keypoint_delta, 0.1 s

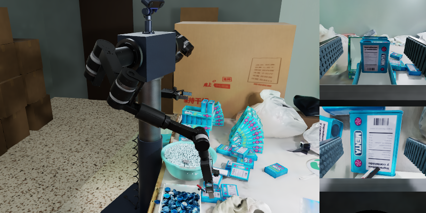R 252 834 1093, 24 96 15, -13 18 -98, 82. L 205 562 1749, 93 0 -37, -37 -1 -93, 83. Base. Camera 884, 0 34 94, 100 0 0

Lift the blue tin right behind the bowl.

R501504500501499504500501495 L500500500498500496502500504 B500500500
